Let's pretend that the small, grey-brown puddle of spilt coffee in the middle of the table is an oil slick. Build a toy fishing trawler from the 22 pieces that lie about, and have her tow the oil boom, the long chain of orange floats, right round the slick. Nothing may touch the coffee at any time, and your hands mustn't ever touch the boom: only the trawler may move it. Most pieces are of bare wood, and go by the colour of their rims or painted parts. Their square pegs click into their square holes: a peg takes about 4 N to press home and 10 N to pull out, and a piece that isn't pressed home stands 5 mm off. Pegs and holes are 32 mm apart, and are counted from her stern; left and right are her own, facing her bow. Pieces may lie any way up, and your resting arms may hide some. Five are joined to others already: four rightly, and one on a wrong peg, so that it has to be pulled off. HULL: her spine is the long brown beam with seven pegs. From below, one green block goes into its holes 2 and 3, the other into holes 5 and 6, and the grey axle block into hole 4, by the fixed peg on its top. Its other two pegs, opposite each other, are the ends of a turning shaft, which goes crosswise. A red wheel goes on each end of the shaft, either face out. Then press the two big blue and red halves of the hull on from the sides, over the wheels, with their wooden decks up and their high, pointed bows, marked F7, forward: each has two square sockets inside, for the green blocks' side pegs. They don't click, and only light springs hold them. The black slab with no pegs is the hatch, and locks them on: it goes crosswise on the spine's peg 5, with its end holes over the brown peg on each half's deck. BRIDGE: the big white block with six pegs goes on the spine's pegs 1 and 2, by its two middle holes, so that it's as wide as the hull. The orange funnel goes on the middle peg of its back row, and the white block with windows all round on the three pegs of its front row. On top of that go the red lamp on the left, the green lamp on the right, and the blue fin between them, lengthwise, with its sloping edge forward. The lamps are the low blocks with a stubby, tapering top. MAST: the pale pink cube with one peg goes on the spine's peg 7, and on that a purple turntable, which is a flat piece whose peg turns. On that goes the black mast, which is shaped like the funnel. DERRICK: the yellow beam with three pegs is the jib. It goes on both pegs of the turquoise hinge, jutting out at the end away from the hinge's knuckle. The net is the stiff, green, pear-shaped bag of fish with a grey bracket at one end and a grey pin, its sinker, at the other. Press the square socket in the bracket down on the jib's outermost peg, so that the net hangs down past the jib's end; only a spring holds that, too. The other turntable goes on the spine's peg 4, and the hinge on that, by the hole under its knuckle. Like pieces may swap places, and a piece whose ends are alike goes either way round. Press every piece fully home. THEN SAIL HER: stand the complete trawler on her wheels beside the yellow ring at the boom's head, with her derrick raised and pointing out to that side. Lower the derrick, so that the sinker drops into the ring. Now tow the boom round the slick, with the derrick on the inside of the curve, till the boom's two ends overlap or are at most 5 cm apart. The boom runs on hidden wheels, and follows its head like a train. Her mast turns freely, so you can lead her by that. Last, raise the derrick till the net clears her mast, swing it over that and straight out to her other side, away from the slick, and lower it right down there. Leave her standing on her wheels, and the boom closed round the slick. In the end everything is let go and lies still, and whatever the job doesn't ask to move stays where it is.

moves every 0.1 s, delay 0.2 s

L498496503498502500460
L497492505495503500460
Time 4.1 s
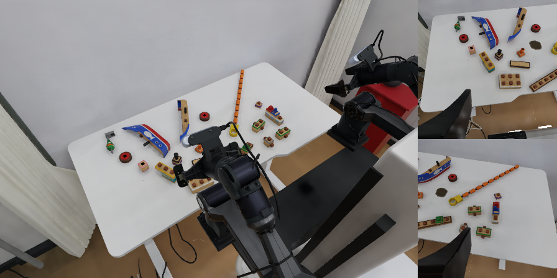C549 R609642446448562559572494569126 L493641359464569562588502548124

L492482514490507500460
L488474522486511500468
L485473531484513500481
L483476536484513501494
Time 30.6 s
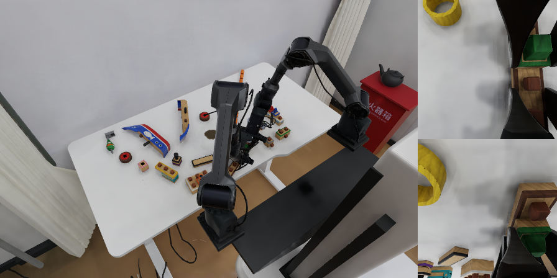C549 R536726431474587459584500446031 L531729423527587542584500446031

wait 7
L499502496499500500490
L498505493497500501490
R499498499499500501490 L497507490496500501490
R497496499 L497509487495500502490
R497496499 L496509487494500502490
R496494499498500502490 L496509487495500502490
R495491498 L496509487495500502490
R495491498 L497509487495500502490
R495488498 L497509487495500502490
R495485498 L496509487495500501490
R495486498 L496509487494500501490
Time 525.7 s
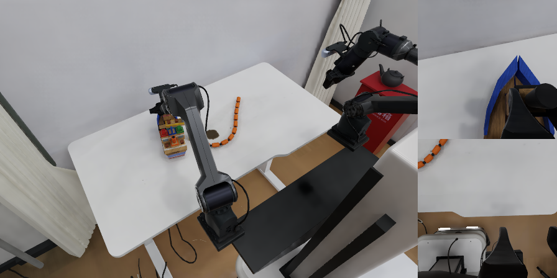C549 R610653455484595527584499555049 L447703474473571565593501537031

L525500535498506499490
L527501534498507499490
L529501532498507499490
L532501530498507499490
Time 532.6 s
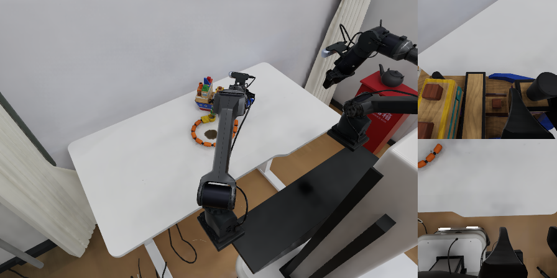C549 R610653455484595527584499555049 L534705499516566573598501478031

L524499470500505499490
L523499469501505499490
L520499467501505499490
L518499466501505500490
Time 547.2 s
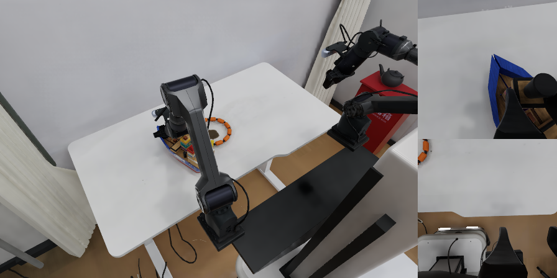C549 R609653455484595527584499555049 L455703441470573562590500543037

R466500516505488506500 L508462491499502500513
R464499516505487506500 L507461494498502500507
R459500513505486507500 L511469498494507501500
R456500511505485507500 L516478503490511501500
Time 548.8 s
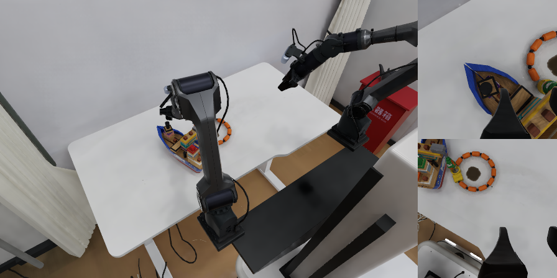C549 R565657458451585520544504590049 L467686441485588545599511510050

R467502490503491506500 L512504504491511502500
R468502487503491507500 L511504503491512502500
R466503482503490507500 L512504503490512503500
R461505478503489508500 L513504503489514503500
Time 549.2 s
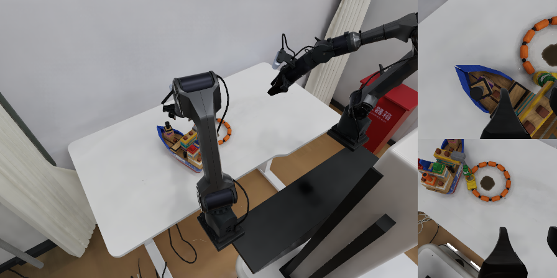C549 R554659454444581516533504594049 L471687442489592538599512499050

R470503485503492507500 L511504502491511502500
R471503483503492507500 L510503501491511502500
R470504478503491507500 L511503501490512503500
R466506472503490508500 L512503501489513503500
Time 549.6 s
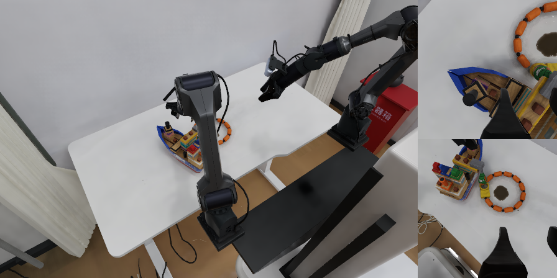C549 R544661447437577512522503597049 L473688442491595530598513487050

R474504480503493507500 L510502500491511503500
R475504478503493507500 L510502499491511503500
R474505474503492507500 L510501499490512503500
R472506470503491508500 L511501500489514503500
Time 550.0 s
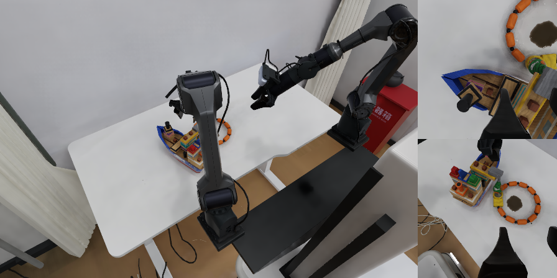C549 R536664439432573507512502599049 L476689442492597522596513475050

R480503479502494506500 L508501500491511502500
R484502483502495506500 L510500498489513503500
R486502483502495505500 L512500496486515504500
R488501487501496504500 L510500497488513503500
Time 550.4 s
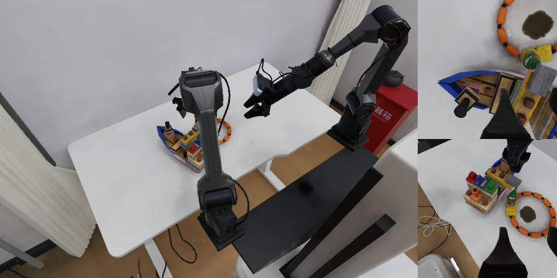C549 R529666431428569502503501600049 L479689442493599514592512463050

R492500493501498503500 L511500495486514503500
R495498498 L511500494485516504500
R497498499 L513501493482518504500
R497499500 L513502492482518504500
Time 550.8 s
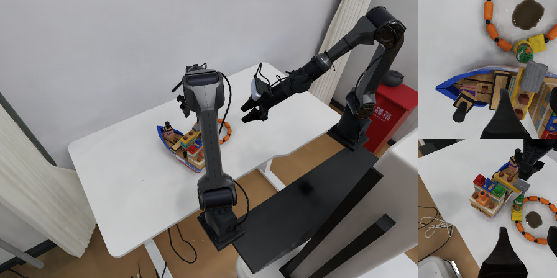C549 R527667427426567500500500600049 L482689442491600502586509449050

R497499500 L509502494487513503500
R498499500 L505504495492508503500
L502506498495505502500
L501507499497503502500
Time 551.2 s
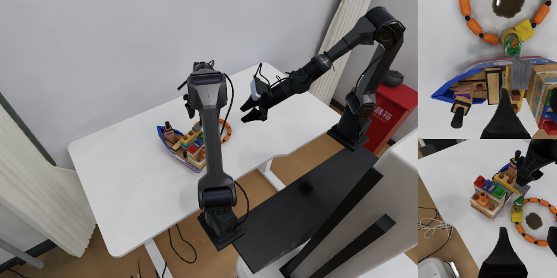C549 R526667427425567500500500600049 L485690440488599489577502436050

L502508499497503502500
L502508499497503501500
L503506500498503501500
L502503501499502501500
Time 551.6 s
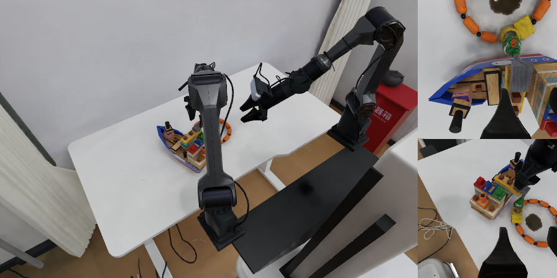C549 R526667427425566500499499600049 L485692439487598486575500434050

L502501501
L502500502
L502500502
L502500502
L501500502
hold
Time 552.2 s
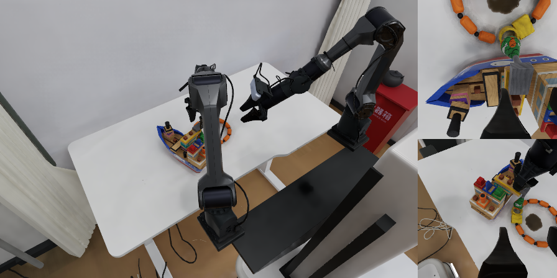C549 R526667427425566500499499600049 L485693439487598485574500433050

hold
hold
hold
hold
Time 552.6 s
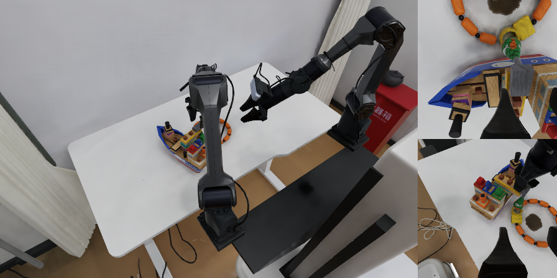C549 R526667427425566500499499600049 L485693440486598485574500432050

L499507499499499501500
L497514498499498501500
L497519498499497501500
L496520500500496501500
L496519500501497501500
L496516500501497500500
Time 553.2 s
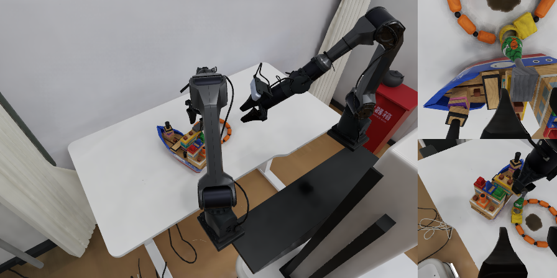C549 R526667427425566500499499600049 L485697439485597483574499433050

L496513499501497500500
L495512497
L495512496
L495512496
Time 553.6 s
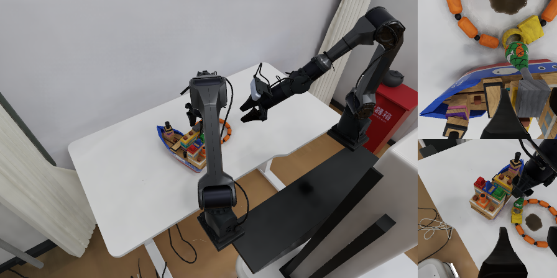C549 R526667427425566500499499600049 L485702439485597483575500434050

L495512496
L496509496
L496506497
L496504497
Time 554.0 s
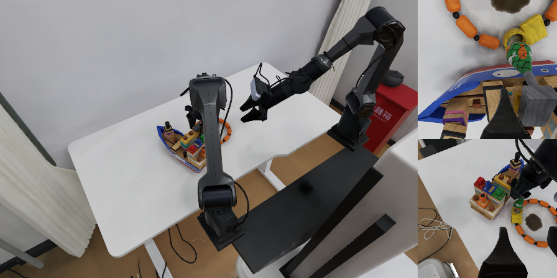C549 R526667427425566500499499600049 L484704439485597483575500434050

L496503497
L496503497500498500460
L496503497500498500460
L497503498500499500465
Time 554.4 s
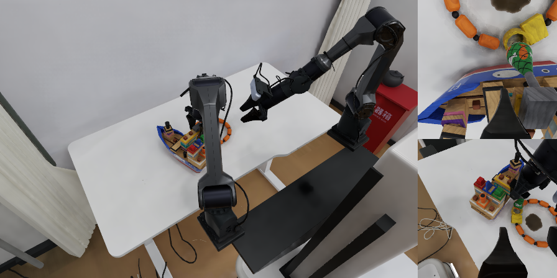C549 R526667427425566500499499600049 L484705439485597483575500434043

L498502498500499500470
L499502498500499500470
L499502498500499500470
L500502498
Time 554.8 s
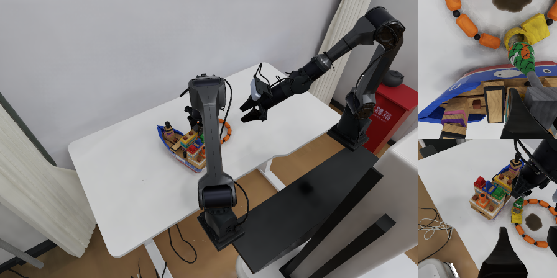C549 R526667427425566500499499600049 L484705439485597483576500435031

L500502498
L500502498
L500502499
L500502499
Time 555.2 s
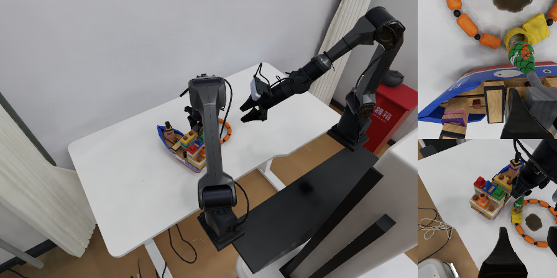C549 R526667427425566500500499600049 L484705439485598484576501435031

L500502499
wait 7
L500499499502500498490
L500498498504500496490
L499495498509501491490
L499492498514501488490
L498489498517501485490
L498488497518501484490
L498487496518502484490
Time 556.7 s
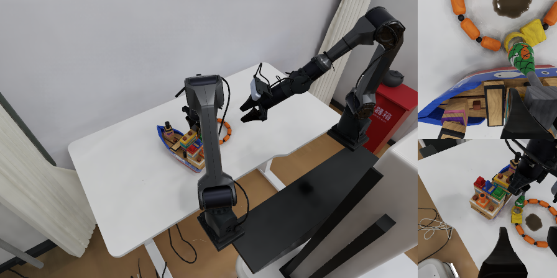C549 R526667427425566500500499600049 L483703438494600495577501436031

L499487494517502485490
L499489496514502489490
L499491497511502492490
L500494497506502495490
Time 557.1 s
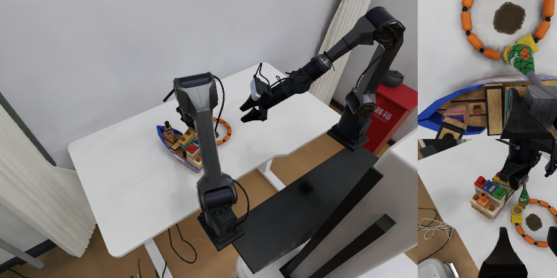C549 R526667427425566500500499600049 L482698438511598515577501436031

L501497497503502498490
L502498497
L502499497
L502499498500502500514
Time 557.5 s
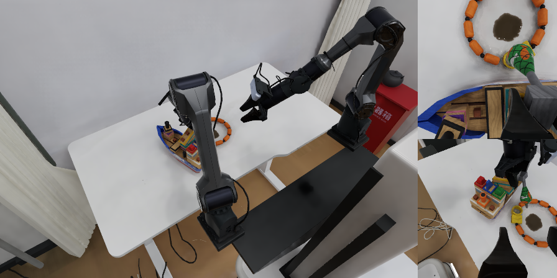C549 R526667427425566500500499600049 L481697437516596522577501437031

L502499498500503500512
L502498498500503500510
L501494504
L502492506
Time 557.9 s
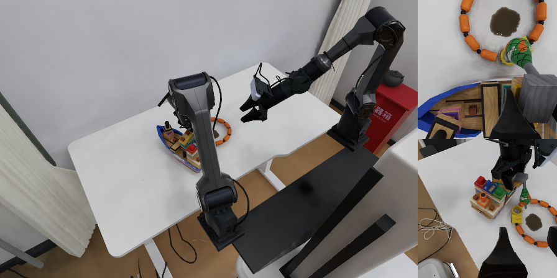C549 R526667427425566500500499600049 L481699435517596520578499437042

L502492507
L502494507498501502500
L502496506495500505500
L501498504490500508500
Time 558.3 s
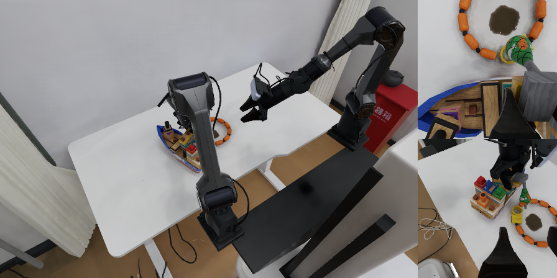C549 R526667427425566500500499600049 L481699435517597520577500436042

L500502500487499510500
L500503498483499513500
L499503496481499515500
L499502496481499515500
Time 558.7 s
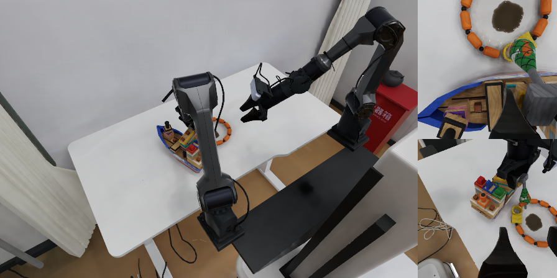C549 R526667427425566500500499600049 L481698437508599511576501435042

L498501495481498515500
L498501496485498513500
L498501496488499510500
L498501497493499506500
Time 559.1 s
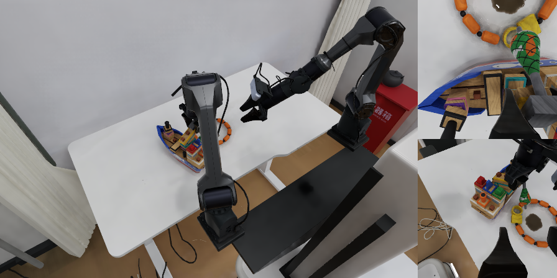C549 R526667427425566500500499600049 L481698437492599491576500435042

L498501498496499503500
L499501499498499502460
L499501499499500501460
L500501499499500501470
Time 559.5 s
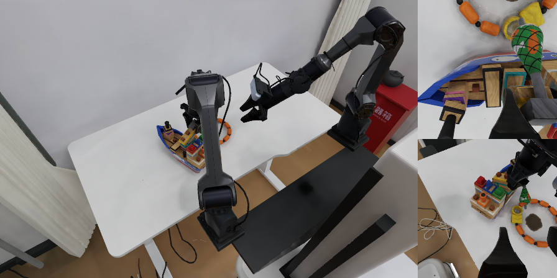C549 R526667427425566500500499600049 L481698436487598484576500435037

L499501499499500501470
L499501499499500501470
hold
hold
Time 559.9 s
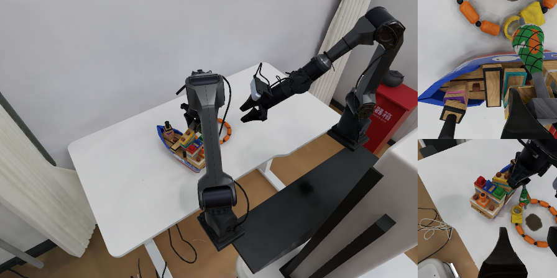C549 R526667427425566500500499600049 L481698436486598484576500435031

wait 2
L498500499501498498490
L498499499503496496490
L496498498507493493490
L495497497510490491490
L493495496513487489490
L492495496515486488490
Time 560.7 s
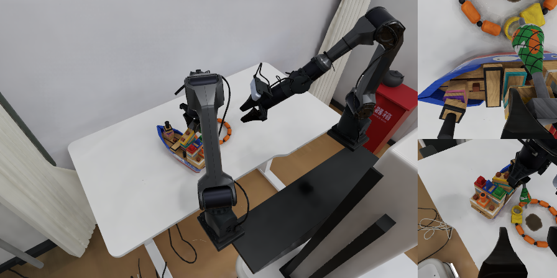C549 R526667427425566500500499600049 L481697436489598486578500438031

L492495494516486488490
L492495493517485489490
L493496492517485490490
L493497492517485490490
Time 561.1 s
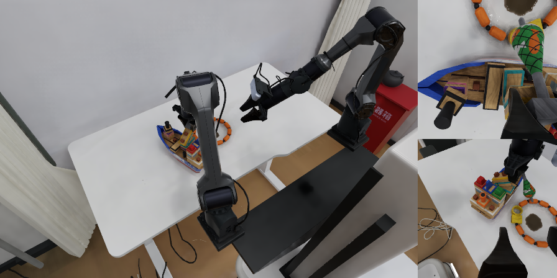C549 R526667427425566500500499600049 L478695435500600500586500449031

L494497492516486491490
L494497492516486493490
L495497493513489495490
L496498494510491497490
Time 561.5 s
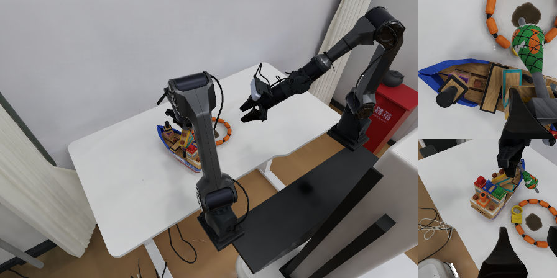C549 R526667427425566500500499600049 L475693433509597522594499465031

L498499496506494498490
L499500497503496499490
L500500498
hold
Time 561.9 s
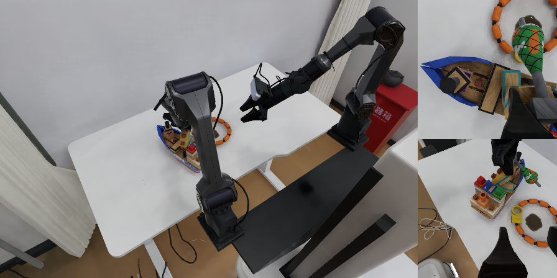C549 R526667427425566500500499600049 L475692432511594532596499471031

L500500498501498500514
L500501498501498500512
L500501498500498500510
L498498502
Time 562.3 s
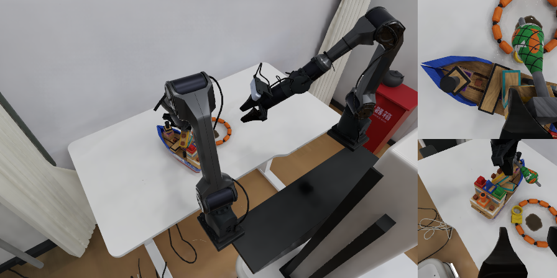C549 R526667427425566500500499600049 L475692432511594532596498472037

L497497504
L497497503
L500498504497502501500
L502499505493503502500
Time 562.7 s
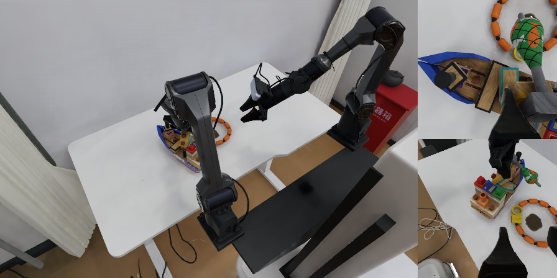C549 R526667427425566500500499600049 L475693431511594532596497474042

L502500506489503504500
L502504502486503505500
L501505499482502506500
L501504497479501506500
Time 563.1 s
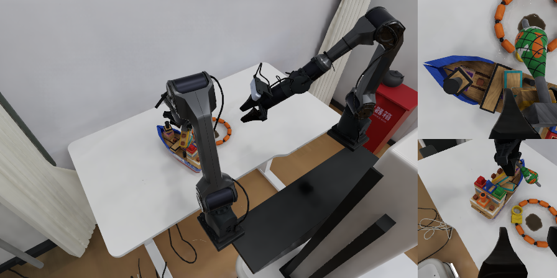C549 R526667427425566500500499600049 L474691433508595529596500473042

L501503495477501506500
L501503493476500506500
L501503493477500506500
L500502493479500506500
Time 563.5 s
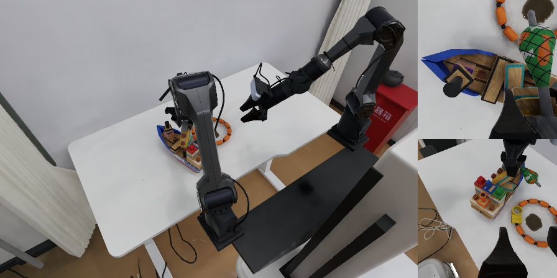C549 R526667427425566500500499600049 L474692434501600507596501471042

L500502493483500505500
L500502494486500504500
L500502495491501503500
L500501496494501502500
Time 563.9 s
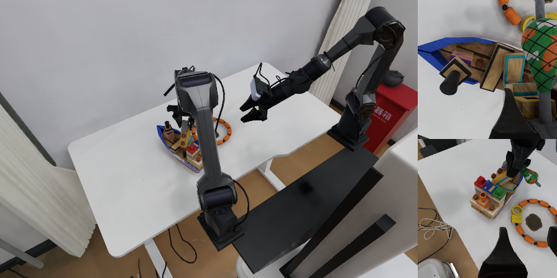C549 R526667427425566500500499600049 L474692433496599488596500472042

L500501497496501501460
L500501498497501501460
L500501498497501501470
L500501497497501500470
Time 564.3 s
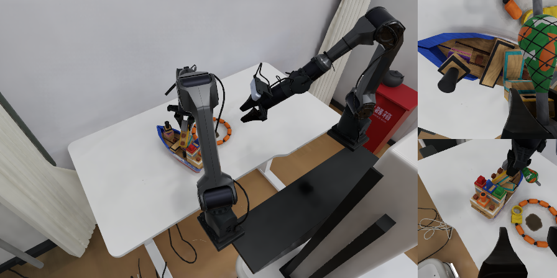C549 R526667427425566500500499600049 L474692433495598483596500472031

L500501497498500500470
L500501497
L500501498
L500501498
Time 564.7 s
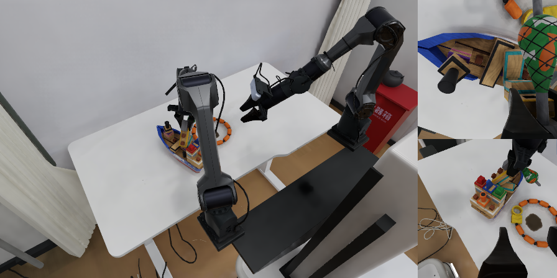C549 R526667427425566500500499600049 L474692433494598483596500471031

L500501498
L500501498
L500501498
L500501498
L500501498
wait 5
L499500497501498499490
L498501496504496499490
L497501493509491497490
L497500491513487496490
L496500490517483496490
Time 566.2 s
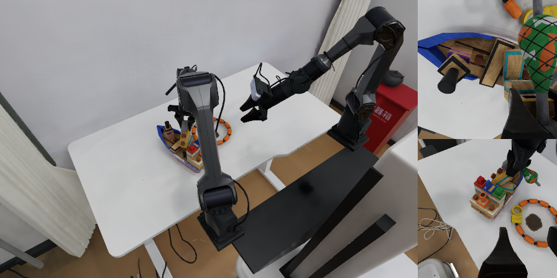C549 R526667427425566500500499600049 L475692432494599484596501472031

L496500489518481496490
L495501489519481498490
L495502489520481499490
L497503489520481500490
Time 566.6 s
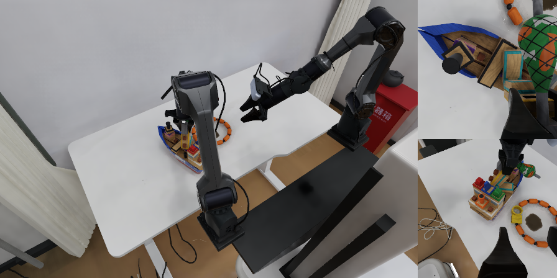C549 R526667427425566500500499600049 L474691429500600501599501488031

L497503489519481500490
L498503493513478501490
L498504496507475500490
L499504498503473500490
